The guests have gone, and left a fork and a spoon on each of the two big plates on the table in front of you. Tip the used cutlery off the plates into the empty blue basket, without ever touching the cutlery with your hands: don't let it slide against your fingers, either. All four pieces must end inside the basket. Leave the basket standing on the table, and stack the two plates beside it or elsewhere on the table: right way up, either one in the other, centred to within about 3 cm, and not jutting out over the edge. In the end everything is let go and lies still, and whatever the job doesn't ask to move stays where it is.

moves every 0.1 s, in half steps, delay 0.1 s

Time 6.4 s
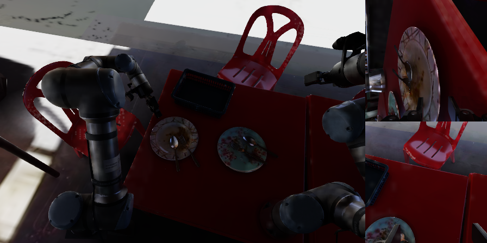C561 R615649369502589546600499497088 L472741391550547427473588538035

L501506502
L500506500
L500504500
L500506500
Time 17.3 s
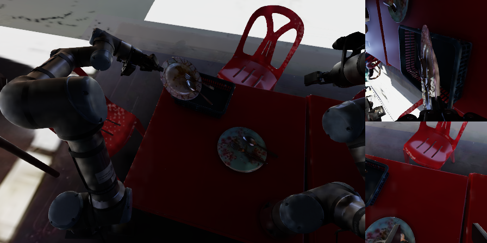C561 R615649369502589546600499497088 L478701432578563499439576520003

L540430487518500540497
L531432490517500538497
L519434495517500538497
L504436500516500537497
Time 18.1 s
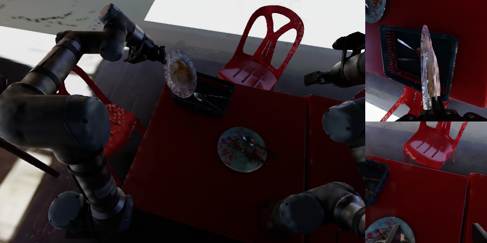C561 R615649369502589546600499497088 L481688431555583507419552528003

L455424517512500525497
L455414517509500518497
L457406517507500512497
L472404494494512502497
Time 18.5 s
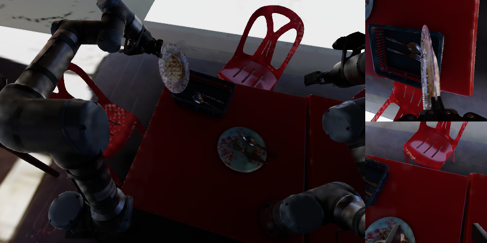C561 R615649369502589546600499497088 L476679433546588511414541530003

L485404473483524494497
L497406454472534487497
L507410440465542481497
L506430450472534483497
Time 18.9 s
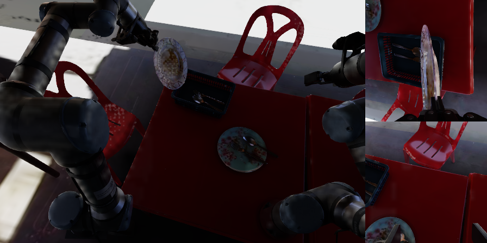C561 R615649369502589546600499497088 L474668430548588499418545535003

L505450464480524488497
L505470479489514494497
L503484490494506496497
L503492497
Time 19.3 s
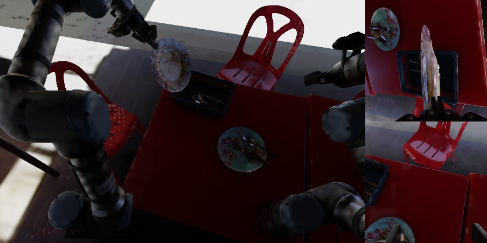C561 R615649369502589546600499497088 L474662426551585488424552539003

L502494499
hold
hold
hold
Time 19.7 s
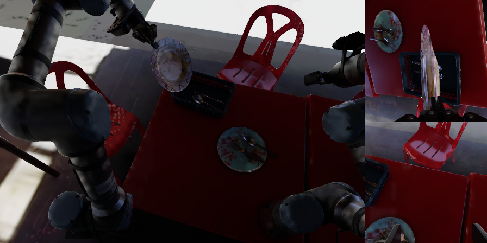C561 R615649369502589546600499497088 L475661426552584486425553539003

hold
hold
hold
hold
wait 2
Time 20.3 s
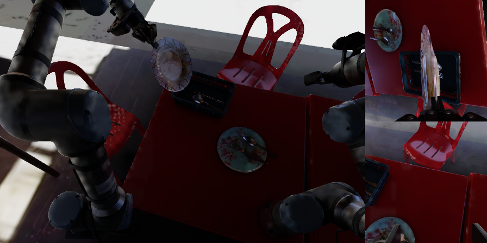C561 R615649369502589546600499497088 L475662426552584487424553539003

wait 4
L502514495499504498497
L510554477492510497497
L521612449483522489497
L534676410472534483497
L544734365460544475497
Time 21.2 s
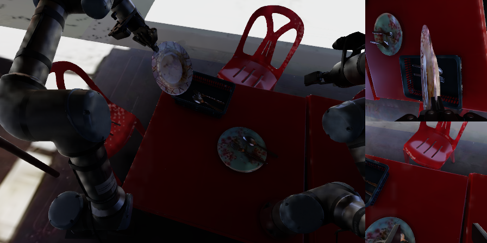C561 R615649369502589546600499497088 L476669422553583481428556541003

L537698380465538477497
L542718342461540470497
L530658379470530477497
L535680336464534469497
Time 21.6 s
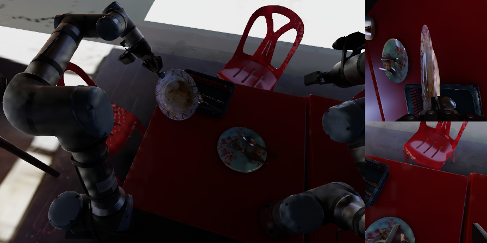C561 R615649369502589546600499497088 L480692408556574461440568542003

L538690294459534460497
L533654326465528466497
L534654294461528459497
L532638277460524458497
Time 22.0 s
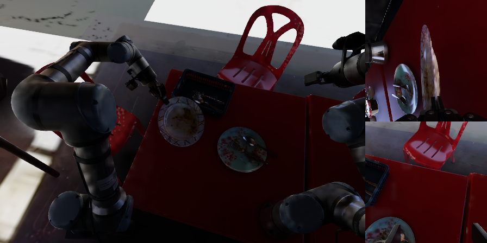C561 R615649369502589546600499497088 L485715385558557442458582538003

L525604321468518467497
L523590315469516465497
L519572334473512470497
L515554361477508475497
